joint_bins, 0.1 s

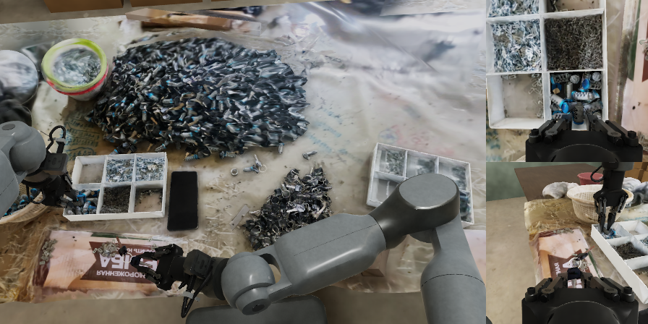R joints 7 72 -71 116 83 -21 37, 322 279 110, 30 79 -53, 94 -35 0, 21. L joints 130 37 -68 -71 -22 0 62, 510 470 42, 0 0 -100, -100 9 0, 22. Camera 127 61 931, 46 -5 -89, -11 -99 0

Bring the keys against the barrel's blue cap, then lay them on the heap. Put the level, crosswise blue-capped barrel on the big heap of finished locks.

128 128 128 128 128 128 128 0 129 128 128 128 128 128 127 60
